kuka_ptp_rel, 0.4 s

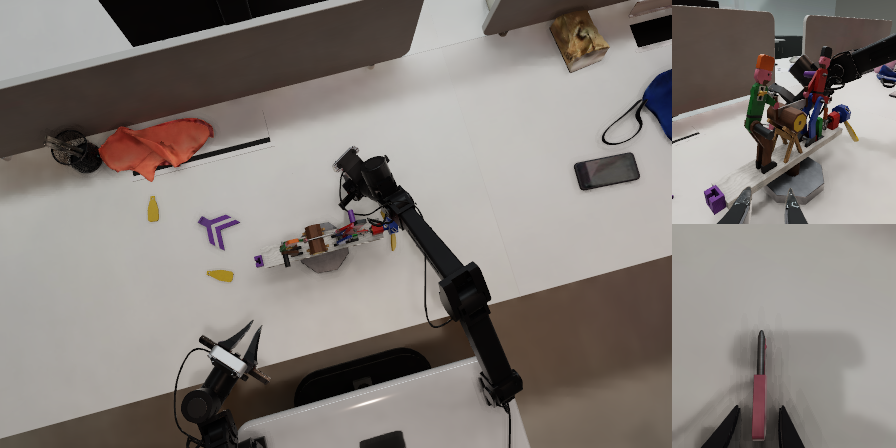R joints 15 144 117 -21 -9 -12, 606 -98 13, 57 33 -75, 52 -85 2, 22. L joints 8 53 15 37 55 3, 285 204 209, 69 -72 -3, -72 -69 1, 19. Camera 277 27 1353, 16 -4 -99, -26 -97 0

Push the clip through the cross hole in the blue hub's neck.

R: PTP_REL {A1 -0.02, A2 0.21, A3 0.57, A4 -0.71, A5 -0.06, A6 0.00}
R: GRIP(0.0)
L: GRIP(19.6)
